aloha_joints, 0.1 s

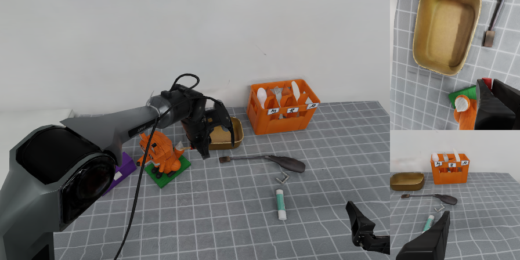R joints 0 -2 1 -1 24 -2, 173 -303 183, 94 -2 -35, -1 -100 2, 100. L joints -32 121 -91 2 48 38, 403 36 104, 23 -12 -97, -95 -27 -19, 13. Camera 11 42 616, 66 2 -75, -1 -100 -3
[-0.551, 2.107, -1.590, 0.032, 0.843, 0.660, 0.13, 0.001, -0.030, 0.023, -0.009, 0.420, -0.043, 1.00]

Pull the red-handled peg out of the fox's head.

[-0.570, 2.083, -1.520, -0.106, 0.833, 0.939, 0.00, 0.001, -0.030, 0.023, -0.009, 0.420, -0.043, 1.00]
